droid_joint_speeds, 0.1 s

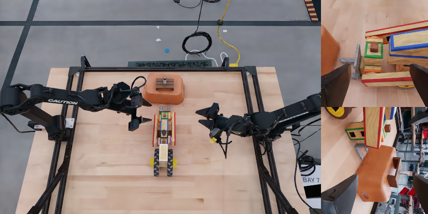R joints 10 59 17 14 34 -66, 46 -158 144, 43 81 -39, 28 29 91, 60. L joints 13 84 44 3 10 6, 65 57 147, 1 -80 -60, -100 -3 2, 63. Camera -298 -4 1021, 41 1 -91, 0 -100 -1

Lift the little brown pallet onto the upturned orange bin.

[0.00, 0.00, 0.00, 0.00, 0.00, 0.00, 0.25, -0.59, -1.06, -0.16, -1.05, -1.02, -0.68, 0.01]
